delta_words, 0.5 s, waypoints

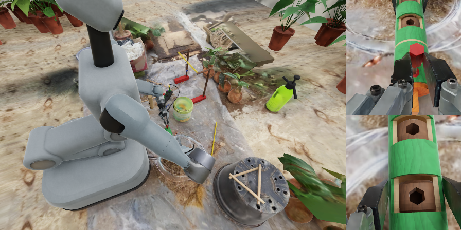R 1 1121 538, -20 79 58, 95 0 32, 52. L -46 1061 678, 27 55 -79, -95 0 -32, 13. Camera 1149, 0 80 60, 100 0 0

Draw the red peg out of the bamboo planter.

R close 40 L right 18 up 20 away 15 tipaway 20 cw 18 tipright 13 close 13
